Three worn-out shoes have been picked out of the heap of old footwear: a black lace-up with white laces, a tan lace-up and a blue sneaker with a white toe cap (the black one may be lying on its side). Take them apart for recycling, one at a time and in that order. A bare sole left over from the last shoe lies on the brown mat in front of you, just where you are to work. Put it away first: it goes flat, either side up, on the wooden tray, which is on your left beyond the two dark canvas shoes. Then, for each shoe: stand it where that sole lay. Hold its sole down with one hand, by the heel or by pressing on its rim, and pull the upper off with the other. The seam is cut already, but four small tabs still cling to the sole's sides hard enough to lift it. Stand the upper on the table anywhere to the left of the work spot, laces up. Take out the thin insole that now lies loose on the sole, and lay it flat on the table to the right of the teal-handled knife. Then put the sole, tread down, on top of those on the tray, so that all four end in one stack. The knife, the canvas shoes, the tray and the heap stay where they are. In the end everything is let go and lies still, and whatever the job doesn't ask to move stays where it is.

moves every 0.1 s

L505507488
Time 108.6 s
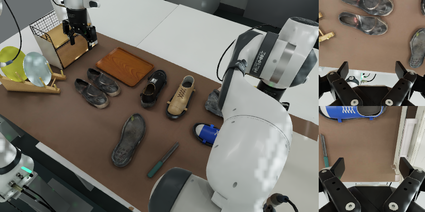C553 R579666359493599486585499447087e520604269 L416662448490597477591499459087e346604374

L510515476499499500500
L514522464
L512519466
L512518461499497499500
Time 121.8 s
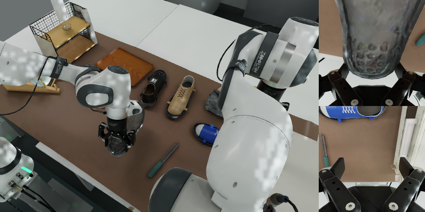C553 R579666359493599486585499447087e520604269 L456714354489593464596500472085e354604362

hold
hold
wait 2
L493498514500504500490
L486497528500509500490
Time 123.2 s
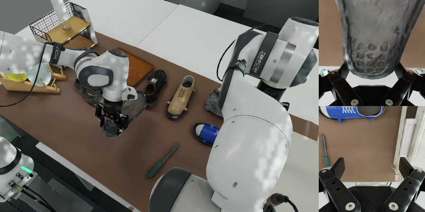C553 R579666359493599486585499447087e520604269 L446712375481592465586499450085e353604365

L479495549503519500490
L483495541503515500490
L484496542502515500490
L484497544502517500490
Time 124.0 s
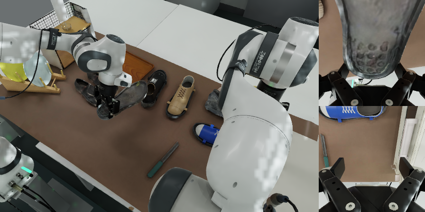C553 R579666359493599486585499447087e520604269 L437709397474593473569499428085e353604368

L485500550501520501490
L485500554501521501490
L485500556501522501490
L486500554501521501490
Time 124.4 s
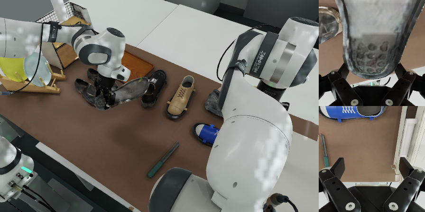C553 R579666359493599486585499447087e520604269 L433708409470593478557499418085e354605371

L487500554501521501490
L488500555501522501490
L488500552501521501490
L489500553501519501490
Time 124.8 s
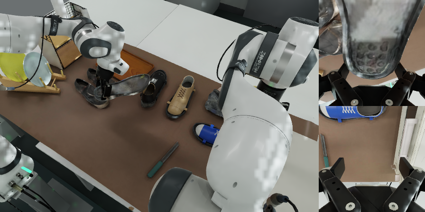C553 R579666359493599486585499447087e520604269 L430708423467593484541499409085e355606375

L489500554501518501490
L489500556501517501490
L491501545501513501490
L492502545501513502490
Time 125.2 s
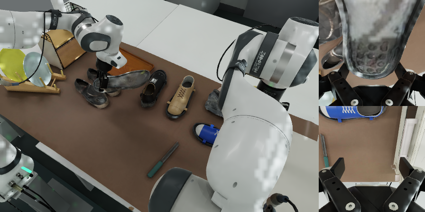C553 R579666359493599486585499447087e520604269 L427707438466593489527498404085e357608379

L493503548501514502490
L493502553501516502490
L495502545501514501490
L495503547501514501490
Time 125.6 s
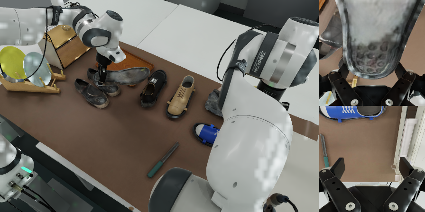C553 R579666359493599486585499447087e520604269 L425708448464593492518498402085e358610383

L495504550502515501490
L496504555502517501490
L498504547502514501490
L500505548502515501490
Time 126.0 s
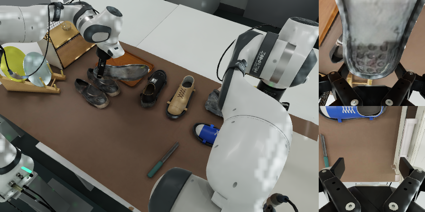C553 R579666359493599486585499447087e520604269 L423708459464593496507498400085e360612387

L501506552502516501490
L501506557502518501490
L501506548502515501490
L502507550502515501490
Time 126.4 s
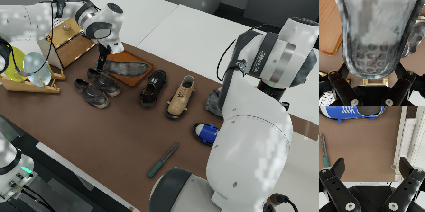C553 R579666359493599486585499447087e520604269 L423709472463593501493498400085e362616393

L503507552502517501490
L504507557502519501490
L504506548502515501490
L504507549502515501490
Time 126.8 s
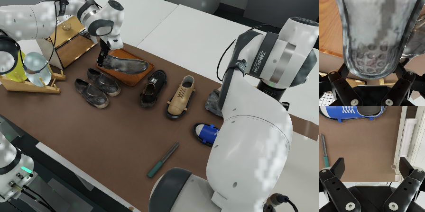C553 R579666359493599486585499447087e520604269 L423710484464593505481498402085e364620398

L505507552502517501490
L505507558502519501490
L504506548502516501490
L504508550502516501490
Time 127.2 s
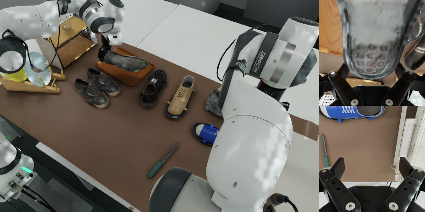C553 R579666359493599486585499447087e520604269 L424712496466594510468498405085e366625403

L504508552502517501490
L505508558503519502490
L504507548503516502490
L505514548503517502490
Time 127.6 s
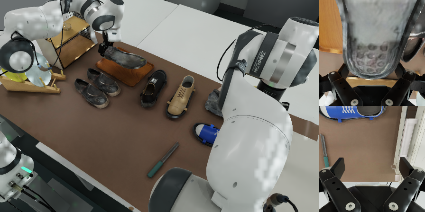C553 R579666359493599486585499447087e520604269 L425713507468594514456498410085e368631409

L505520548503519501490
L505521547503520501490
L503530543502516502490
L503536537502511502490
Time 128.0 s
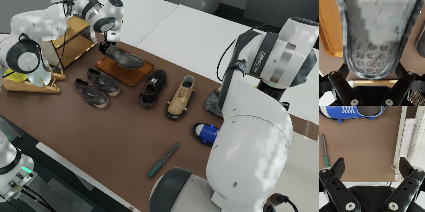C553 R579666359493599486585499447087e520604269 L426719516471594518445499417085e369636413

L504535531503507502490
L505534524503506502490
L504529519503506502490
L503524515503505503490
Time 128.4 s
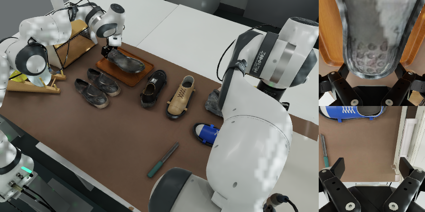C553 R579666359493599486585499447087e520604269 L426731521472594518443499418085e370644417

L502519513503505503490
L501512512504505503490
L502510512504505502490
L501509511504505502490
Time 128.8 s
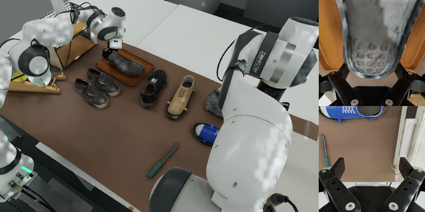C553 R579666359493599486585499447087e520604269 L426735522472594518443498418085e371646418

L501510510504504502490
L500511509504504503490
L500512509503504503490
L500512508504504503490
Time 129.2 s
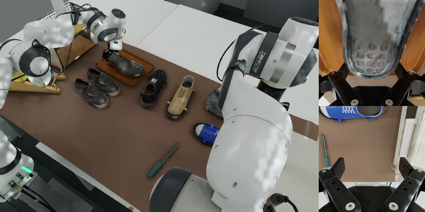C553 R579666359493599486585499447087e520604269 L426737522472594518443498418085e371647419

L501509509504504503490
L501505509504504502490
L501503508504504502490
L501502508504504502490
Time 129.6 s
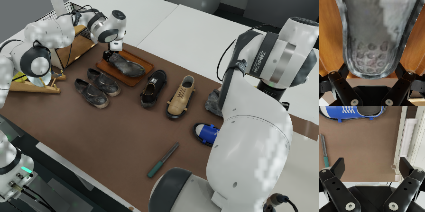C553 R579666359493599486585499447087e520604269 L427739523472594518442499418085e371648419

L500502508504504503490
L500502507504503503490
L500502505503503502490
L501502503502502502490
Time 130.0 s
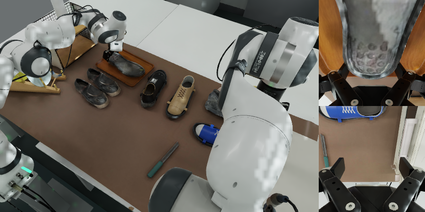C553 R579666359493599486585499447087e520604269 L426739524471593521441500420085e372648419

L501502501
L500502500
L500502500
L499503499
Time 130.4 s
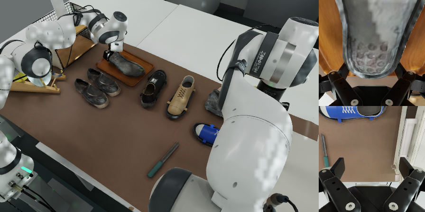C553 R579666359493599486585499447087e520604269 L427738525470593523440500420085e372648419

L499503499
L499502499
L499502499
L499502499
L499502499
L499502499
L499502499499500500514
L499502499
L499502499
